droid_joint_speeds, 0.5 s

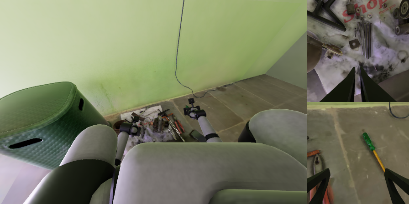R joints 7 15 0 -97 -1 40 -1, 581 -283 186, 73 -13 -68, 3 -98 22, 89. L joints 28 25 -3 -127 10 70 -3, 388 202 135, 37 -8 -93, -18 -98 1, 8. Torso joints 80. Base. Camera 61 61 816, 70 0 -71, 0 -100 0

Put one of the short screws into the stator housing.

[0.00, 0.00, 0.00, 0.00, 0.00, 0.00, 0.00, 0.01, 0.26, -0.55, -0.06, 0.12, -0.13, 0.01, 0.46, 0.80, 0.000, 0.000, 0.000, 0.000]
